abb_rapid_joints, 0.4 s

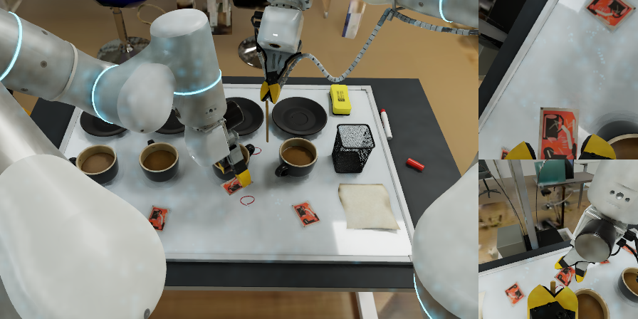R joints -113 40 -1 74 -33 -19 -36, 704 -44 248, -72 24 -65, 35 94 -4, 4. L joints 125 52 19 116 57 49 111, 619 23 93, -18 -18 -97, 84 48 -24, 44. Camera 68 42 831, 64 -3 -77, -3 -100 1
T_ROB_R: MoveAbsJ [-112.7,40.5,-1.4,74.2,-32.7,-18.8,-35.8], vmax, fine, tool0;
T_ROB_R: g_MoveTo 4.4;
T_ROB_L: MoveAbsJ [124.9,51.6,19.4,115.6,56.9,48.6,111.4], vmax, fine, tool0;
T_ROB_L: g_MoveTo 44.4;

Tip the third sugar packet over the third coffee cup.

T_ROB_R: g_MoveTo 0.0;
T_ROB_L: MoveAbsJ [130.5,50.8,14.7,118.2,72.7,50.1,125.7], vmax, fine, tool0;
T_ROB_L: g_MoveTo 34.0;
